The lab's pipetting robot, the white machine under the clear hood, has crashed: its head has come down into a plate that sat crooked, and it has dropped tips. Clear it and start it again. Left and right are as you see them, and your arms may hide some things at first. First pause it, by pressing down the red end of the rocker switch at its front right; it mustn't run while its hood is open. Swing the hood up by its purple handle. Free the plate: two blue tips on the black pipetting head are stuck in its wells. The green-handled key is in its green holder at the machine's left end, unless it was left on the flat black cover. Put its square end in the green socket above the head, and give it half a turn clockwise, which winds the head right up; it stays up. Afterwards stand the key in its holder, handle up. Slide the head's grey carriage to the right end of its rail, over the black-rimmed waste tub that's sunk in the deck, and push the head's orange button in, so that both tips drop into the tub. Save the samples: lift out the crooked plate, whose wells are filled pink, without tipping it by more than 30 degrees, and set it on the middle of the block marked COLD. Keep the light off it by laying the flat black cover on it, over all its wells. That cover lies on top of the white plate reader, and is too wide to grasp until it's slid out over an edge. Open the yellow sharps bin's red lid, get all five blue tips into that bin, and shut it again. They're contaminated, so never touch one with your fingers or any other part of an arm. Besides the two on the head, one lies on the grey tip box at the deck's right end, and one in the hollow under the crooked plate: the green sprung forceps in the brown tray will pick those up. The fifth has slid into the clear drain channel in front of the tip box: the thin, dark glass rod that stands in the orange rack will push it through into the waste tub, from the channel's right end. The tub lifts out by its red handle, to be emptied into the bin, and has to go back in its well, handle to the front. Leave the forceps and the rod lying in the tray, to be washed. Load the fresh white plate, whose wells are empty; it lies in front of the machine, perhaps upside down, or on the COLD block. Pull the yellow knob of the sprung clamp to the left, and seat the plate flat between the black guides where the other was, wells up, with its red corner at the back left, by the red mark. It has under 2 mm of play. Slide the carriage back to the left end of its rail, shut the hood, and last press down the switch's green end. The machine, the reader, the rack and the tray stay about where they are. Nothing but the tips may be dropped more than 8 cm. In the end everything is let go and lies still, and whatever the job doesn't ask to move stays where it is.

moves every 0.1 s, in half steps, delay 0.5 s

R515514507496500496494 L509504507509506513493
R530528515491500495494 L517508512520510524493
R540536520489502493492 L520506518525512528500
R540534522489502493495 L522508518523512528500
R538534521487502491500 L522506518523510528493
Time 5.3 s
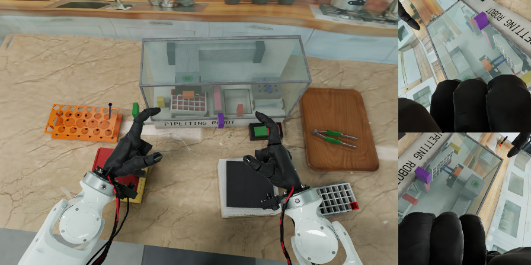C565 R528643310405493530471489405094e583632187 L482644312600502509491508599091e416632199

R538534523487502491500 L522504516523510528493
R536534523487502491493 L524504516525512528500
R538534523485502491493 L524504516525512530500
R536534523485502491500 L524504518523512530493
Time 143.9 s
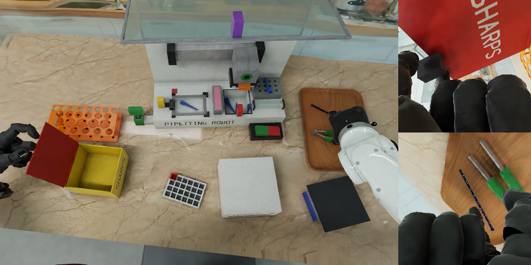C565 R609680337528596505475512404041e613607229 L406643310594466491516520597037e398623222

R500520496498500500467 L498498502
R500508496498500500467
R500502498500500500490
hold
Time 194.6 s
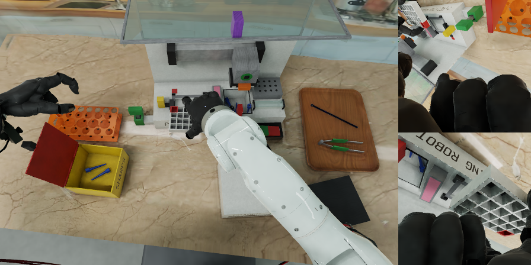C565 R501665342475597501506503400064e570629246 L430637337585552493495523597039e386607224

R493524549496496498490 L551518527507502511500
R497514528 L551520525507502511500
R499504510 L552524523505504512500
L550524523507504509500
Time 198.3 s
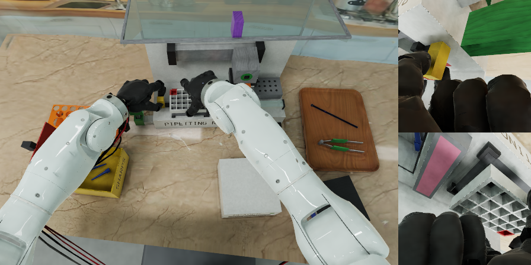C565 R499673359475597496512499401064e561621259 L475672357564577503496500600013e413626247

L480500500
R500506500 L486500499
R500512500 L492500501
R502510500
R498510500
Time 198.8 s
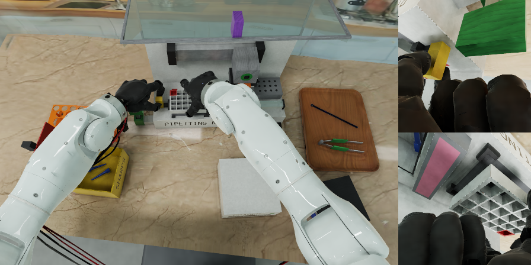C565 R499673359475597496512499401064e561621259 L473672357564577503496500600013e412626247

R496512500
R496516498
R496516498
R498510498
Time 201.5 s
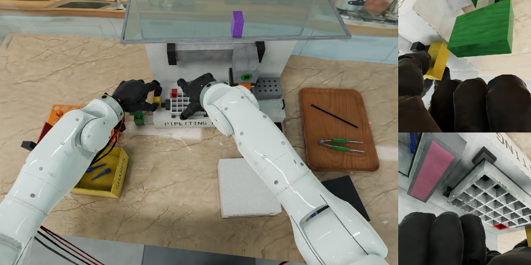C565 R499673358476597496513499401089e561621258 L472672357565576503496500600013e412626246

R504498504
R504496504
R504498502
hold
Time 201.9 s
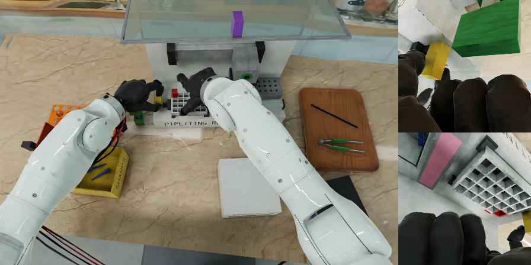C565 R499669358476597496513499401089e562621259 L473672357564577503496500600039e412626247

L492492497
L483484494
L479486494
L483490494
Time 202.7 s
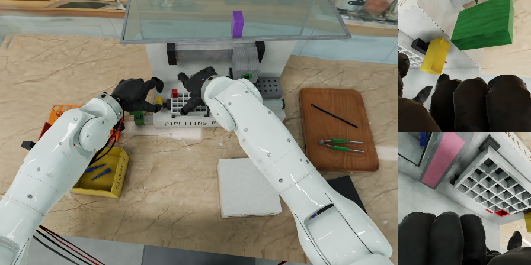C565 R499668359476597496512499401089e562620259 L472670357564577503496499600041e410626246

L489494495
L494500497
hold
hold
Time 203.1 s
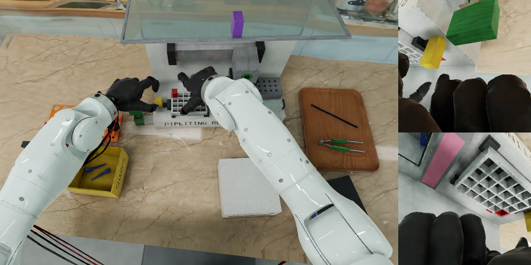C565 R499668359476597496512499401089e562620259 L469668356564577503496499600041e408625244

hold
R508496479500504504495
R516492458501510510495
R527496449503512512500
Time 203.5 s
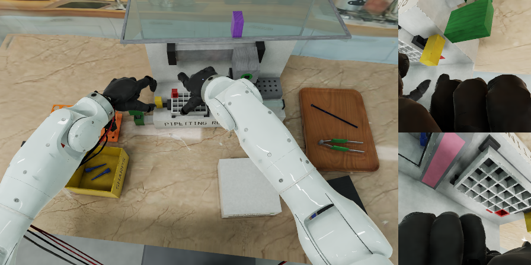C565 R499668359476597496512499401089e564622257 L468667355564577503496499600041e407624244

R534500451503512512500
R540502456505512512493
R542502460509512513493
R545502464511512513500
R549504465509512511500
R551504469511512511500
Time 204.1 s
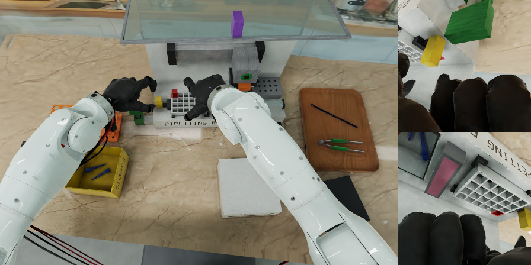C565 R504666350468595501504502400086e570627249 L468667355564577503496500600041e407624244

R554504473513512511500
R554504477513512513492
R554502481515510513492
R557504485515510513500
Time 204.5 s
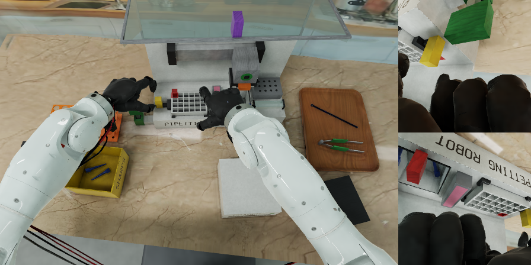C565 R512666344461591510495509400079e577631238 L468667355564577503496500600041e407624244

R559504486515510513500
R559502490517508512500
R558498495517506514500
R557498503518504516494e520492474
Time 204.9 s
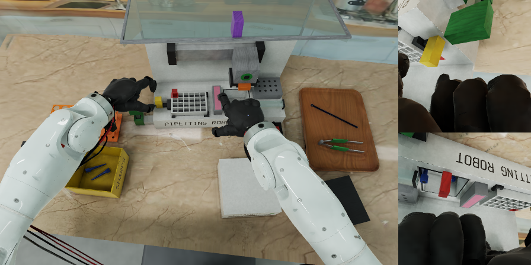C565 R523665340454586523486518403072e584633226 L468667355564577503496500600041e407624244

R557496509520502516494e517492484
R554490517522500516500
R548484524522498520500
R536474539520492522500
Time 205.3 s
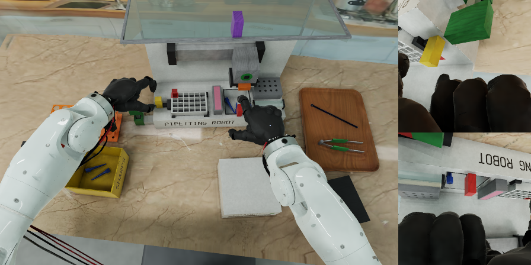C565 R534664339447576537477529407070e588633217 L468667355564577503496500600041e407624244

R523462552520486524500
R505454556516484523500
R491456555512484521500
R476466538509488513500
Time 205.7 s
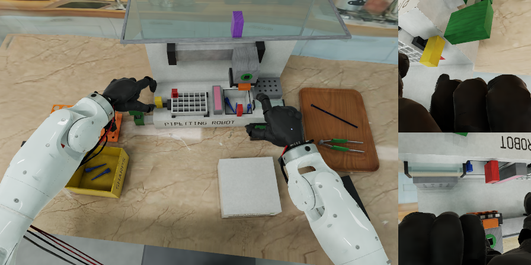C565 R544661341437562548473540413065e591632215 L468667355564577503496500600041e407624244

R466482521503494506500
R456494506
R452498501
R442498497
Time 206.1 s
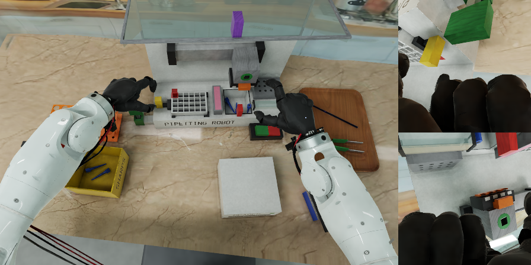C565 R547654350423544547474546415065e589631222 L468667355564577503496500600041e407624244

R433498494
R429500493
R429500493
R429500493
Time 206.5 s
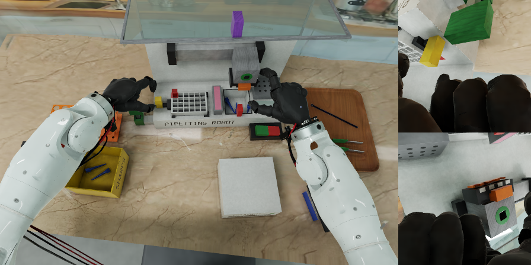C565 R541651354420540545475547415064e585632228 L468667355564577503496500600041e407624244

R429500493
R429500493
R429500493
R433500494
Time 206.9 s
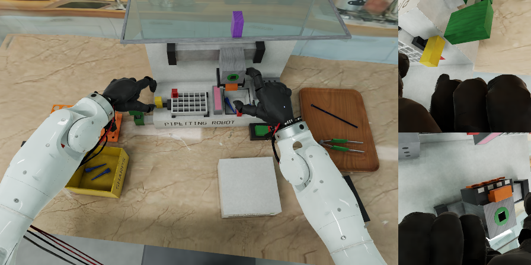C565 R530651354420540546475547415064e581634229 L468667355564577503496500600041e407624244

R441500493
R451498495
R468498497
R472498497
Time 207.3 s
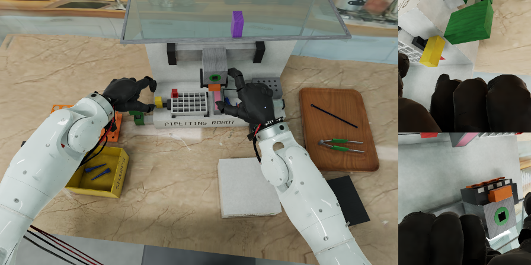C565 R519651353420539546474547415064e576635229 L468667355564577503496500600041e407624244

R474500496
R472500497
R474500496
R474500496
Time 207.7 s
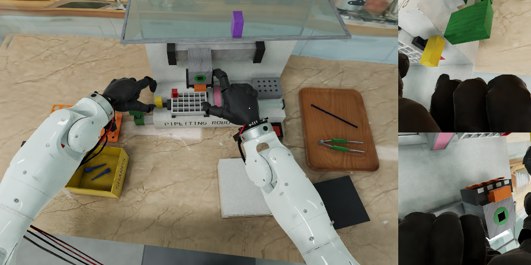C565 R511651352420539545475546415064e572636230 L468667355564577503496500600041e407624244

R476500496
R476500496
R482500498
R486500497
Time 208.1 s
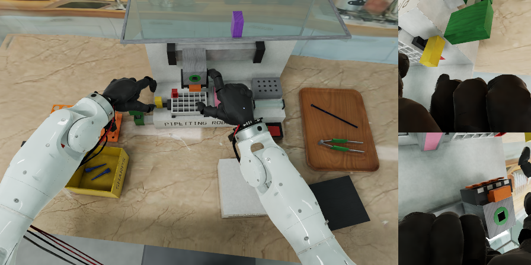C565 R508651352420539545475546415064e570636231 L468667355564577503496500600041e407624244

R490500497
R490500497
R490500497
R492498499
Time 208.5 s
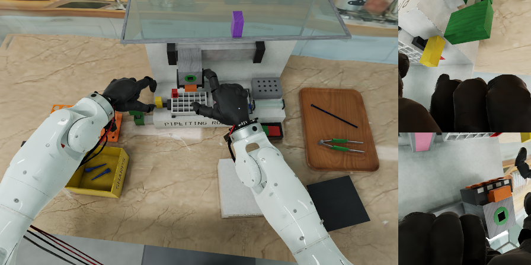C565 R505651352420539545475546415064e569637231 L468667355564577503496500600041e407624244

R496498498
hold
hold
R515504491498498498500
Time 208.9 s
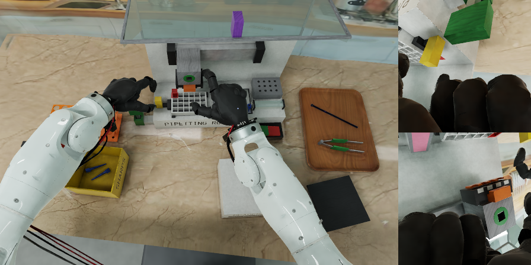C565 R504651352420539545475546415064e569637231 L468667355564577503496500600042e407624244

R533510483494496497500
R551520487485494493500
R560526500481494490500
R563522506483496488489
R563520508483496488489
R563518508483496490500
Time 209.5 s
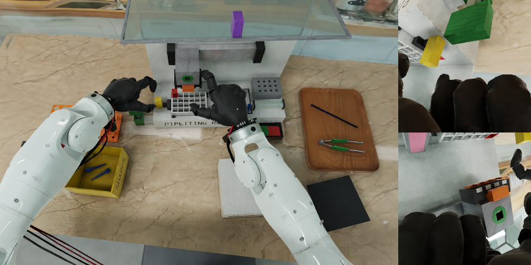C565 R505651350419541542478545413064e571636230 L468667355564577503496500600042e407624244

R563518510483496490500
R563520510481496488500
R565520510481496488500
R545508508491498493500
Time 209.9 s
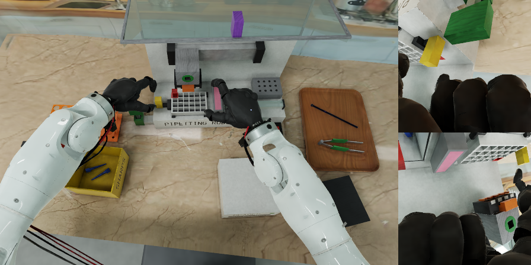C565 R515658349420553530486533407053e578634230 L468667355564577503496500600042e407624244

R541508508491500495500
R539514506487498493500
R543512510489498493500
R531502509496500496500
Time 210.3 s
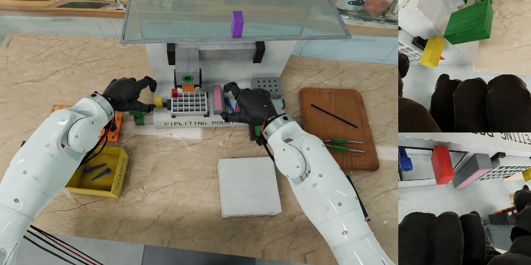C565 R525663349423562517494520402053e584631232 L468667355564577503496500600042e407624244

R529504505496502496500
R526506504494500497500
R527504506494500497500
R527502508496500496500
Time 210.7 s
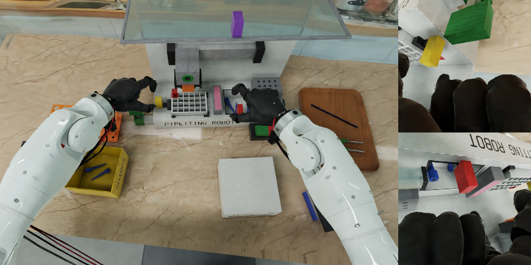C565 R531665350426566510497513401053e587629234 L468667355564577503496500600042e407624244

R525504506496500496500
R525504506494502497500
R522504504496500496500
R516500504
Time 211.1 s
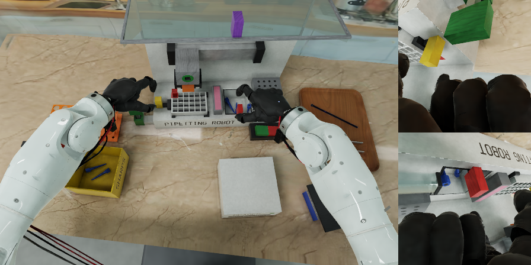C565 R534667350427568507499509400053e588628235 L468667355564577503496500600042e407624244

R513500505
R508500503
R508500501
R506500501
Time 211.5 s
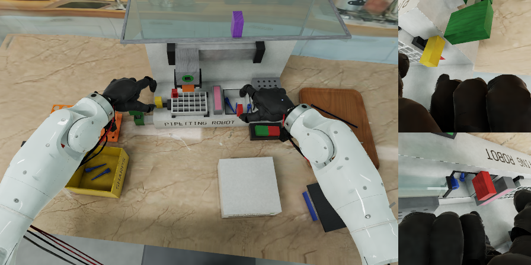C565 R536668350429570504500506400053e589627237 L468667355564577503496500600042e407624244

R506500501
R506500501
R506500501
R504500502
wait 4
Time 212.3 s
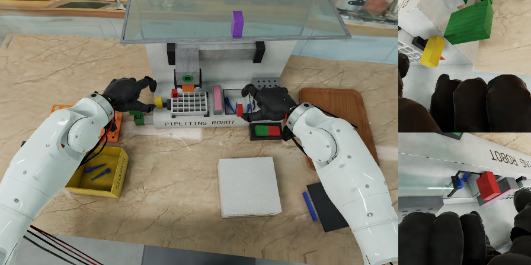C565 R538668350429570504500505400053e589626237 L468667355564577503496500600042e407624244

R488514503500502502500
R474528504502504502500
R466530501
R468528497
R482516498500498502460
R490506497500498502460
R494500499500500500475
R494500499500500500482
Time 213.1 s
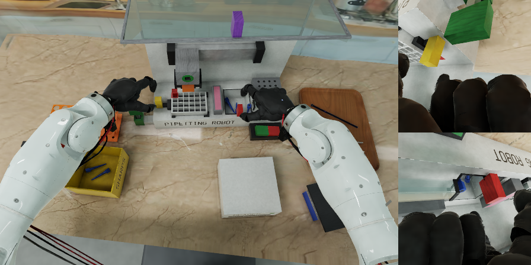C565 R536670352429570506498507400053e587627238 L468667355564577503496500600042e407624244

R494500499500498500482
R494500499500498500482
R496478498
R496456498
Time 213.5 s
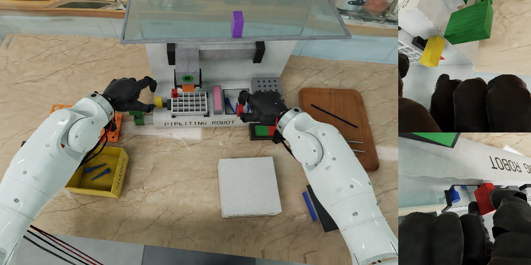C565 R534673352428570506498506400021e585628238 L468667355564577503496500600042e407624244

R496440500
R498440500
R500440502
R502440502
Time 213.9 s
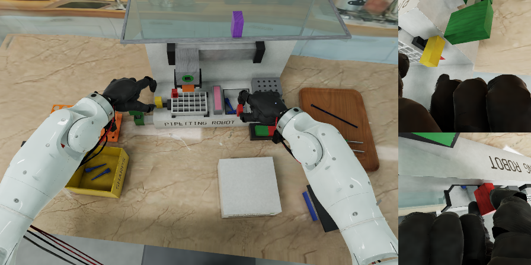C565 R533673351429570506498506400021e585628238 L468667355564577503496500600042e407624244

R504462502
R504482504
R504496502
R504496502
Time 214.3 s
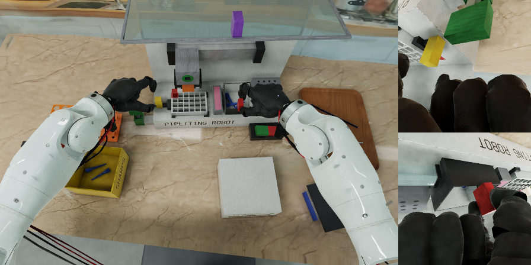C565 R532662351428570505499505400021e588627237 L468667355564577503496500600042e407624244

R504496502
R504498502
R502498502
hold
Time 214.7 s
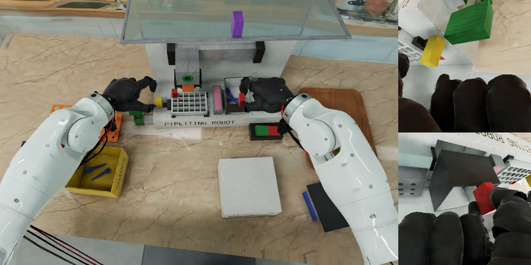C565 R532657351428570505499506400021e589626237 L468667355564577503496500600042e407624244

hold
R507488487503502512490 L484474503
R512478475504504522490 L471448507500502498500
R515482466502504524490 L465434511500504498500
R513482463502504526490 L465434509502502500500
R512478459505504530490 L464432505506498501500
R509486465502504524490 L472446503
R507484463500504526490 L476456498
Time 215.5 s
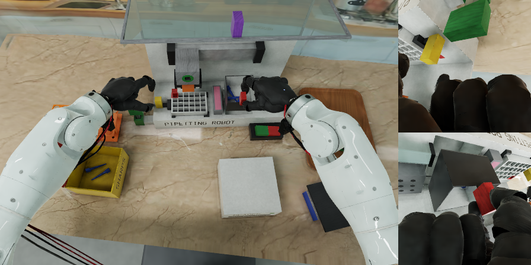C565 R534654349423563508496508400021e590627234 L465663355565576502497501600042e405623243

R504472455501506534490 L474454498498498500500
R501474450500506538490 L482468500
R497476448498504538490 L494488501
R489476451494502539490
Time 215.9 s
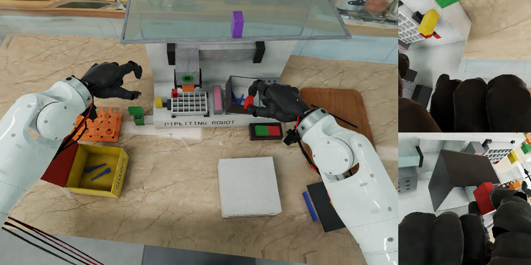C565 R536649343413547512492509401020e592629224 L458650356565576503497499600042e400618243

R483474451494502539490
R475476452491502537490
R471478452487502535490
R464480457485500534490
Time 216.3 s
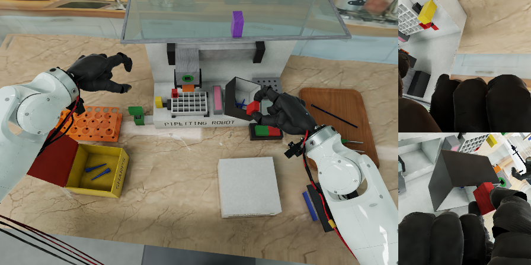C565 R537643335405526515486507401020e592631216 L455644356564576503496499600042e397616242

R460482460485500532490
R454484462483498528490
R450486463480496526490
R444490465480496524490
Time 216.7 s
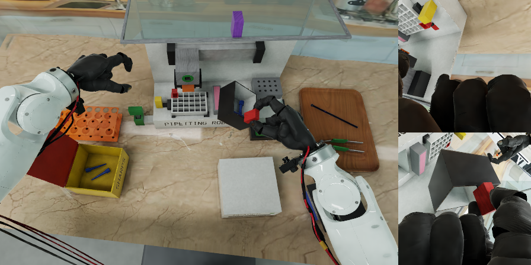C565 R534637326401500516484497401020e589633206 L455644356564576503496499600042e397616242

R443492467480496520490
R441492471478494518490
R441492475477494516490
R439494476479492514490
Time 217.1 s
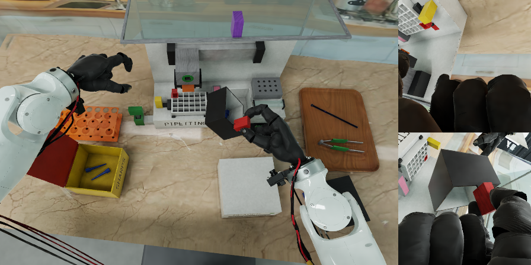C565 R526632319404480518486482403020e585634199 L455644356564576503496500600042e397616242

R440494478479492512490
R438496480479492508490
R438496482478492506490
R438496484480492506490
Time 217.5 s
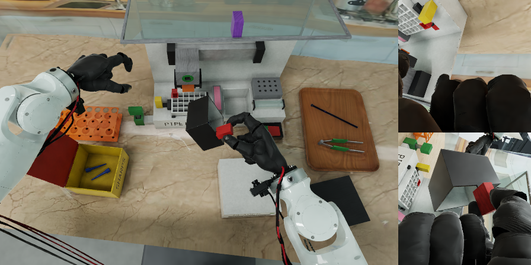C565 R515631313407470520493463407020e580635195 L455644356564576503496499600042e397616242

R438494486480492504490
R438496486480492502490
R439494488482492502490
R439496490482492500490
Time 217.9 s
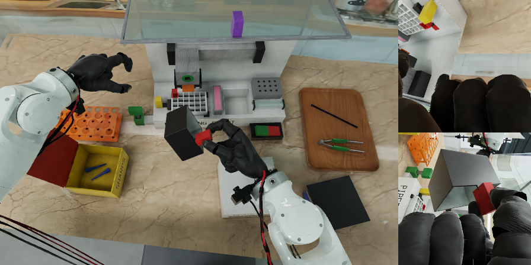C565 R503631309407469520499448415020e576637194 L455644356564576503496499600042e397616242

R437496490482492500490
R437496490484492498490
R437498492484490496490
R439502494484490496490
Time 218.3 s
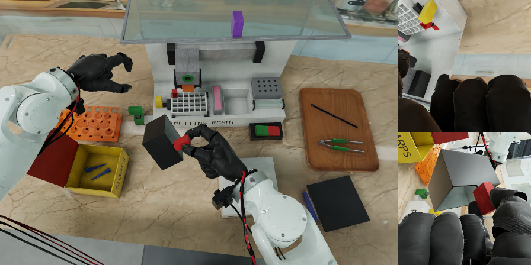C565 R492632307406471520504435424020e571639197 L455644356564576503496500600042e397616242

R439502494483490494490
R437504492483490492490
R437502494485490491490
R437504494485490491490
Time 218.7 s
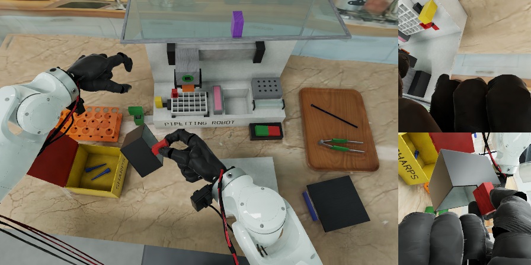C565 R480633305404477518506425434020e564641202 L455644356564576503496500600042e397616242

R437504494485490491490
R439502494487490489490e512488587
R443500493489490487490e554474627
R445516497490488479490e552460642
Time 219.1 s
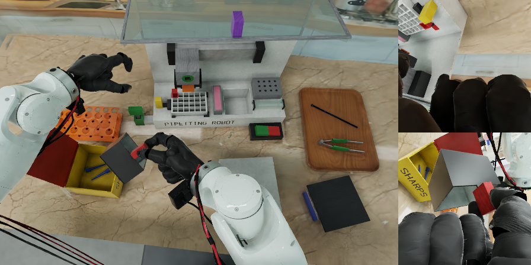C565 R470635304402484515505417444020e558641209 L455644356564576503496500600042e397616242

R440526498490488477490e516454627
R438524500492488477490e490452607
R440516500494488480490
R464504501499492488490
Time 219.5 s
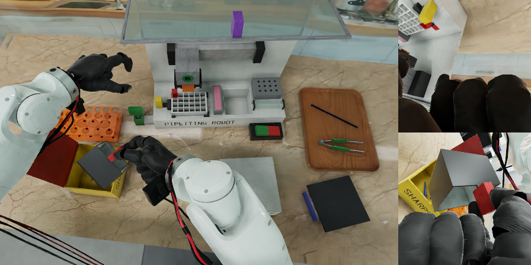C565 R458635302401490511504411455020e554640221 L455644356564576503496500600042e397616242

R468506497497494490490e484470544
R465510495495494488490e480466548
R464508497497494488490
R476504500499496494490
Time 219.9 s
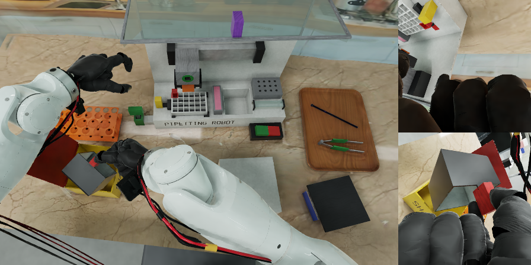C565 R447640301400505503495407464020e558632243 L455644356564576503496500600042e397616242

R480504496497496494490e491474529
R482506496497496492490e493468535
R482504502501496492490
R482506500499496494490
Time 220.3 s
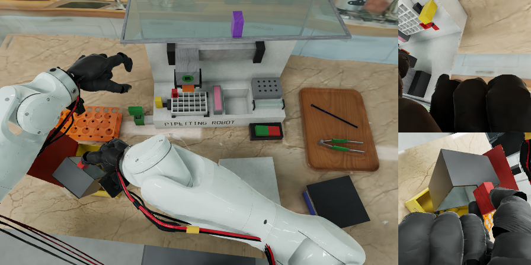C565 R441642301401512498489406467020e554626253 L455644356564576503496500600042e397616242

R482506496499496494490e490472525
R484506496498498496490e495466531
R486504501501498494490
R492504501
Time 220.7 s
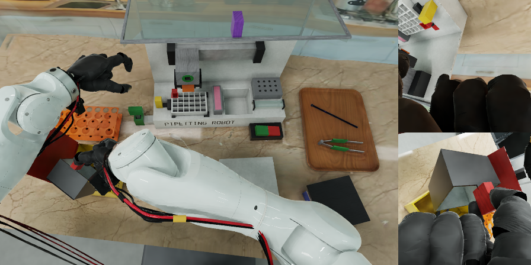C565 R437642301402517495485406468020e551621259 L455644356564576503496500600042e397616242

R494502497
R498504498
R498502498
R498502496
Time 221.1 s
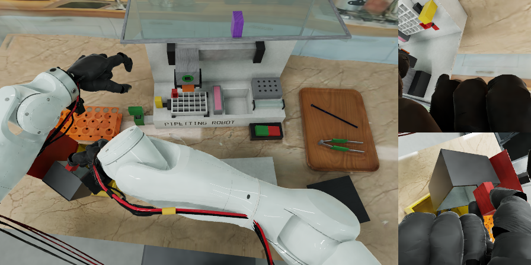C565 R434644300402521494482406469020e549617262 L455644356564576503496500600042e397616242

R498502496
hold
hold
hold
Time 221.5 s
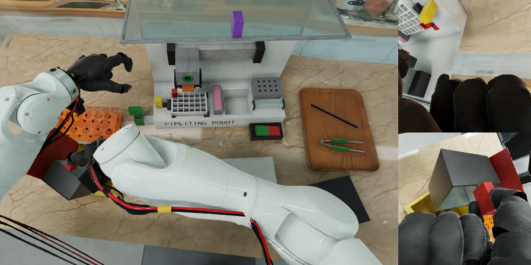C565 R433644300402521493482407469020e548616263 L455644356564576503496500600042e397616242

hold
R505506508489508509490
R511514515478514520490
R522520524470518523490e538504498
R525524528470516523490e541498504
R527520530476514520490
R527518528474516523490
